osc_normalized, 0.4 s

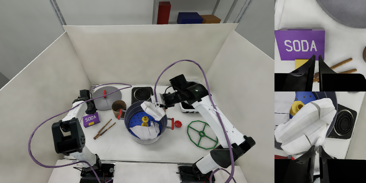R 312 -79 311, 18 65 -73, 87 24 43, 7. L 367 415 105, 41 19 -89, 42 -91 0, 5. Camera -75 35 873, 65 4 -76, 3 -100 -2

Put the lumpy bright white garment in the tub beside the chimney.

[0.103, -0.008, -0.093, 0.000, 0.000, 0.000, 1.00, 0.000, 0.000, 0.000, 0.000, 0.000, 0.000, 0.88]
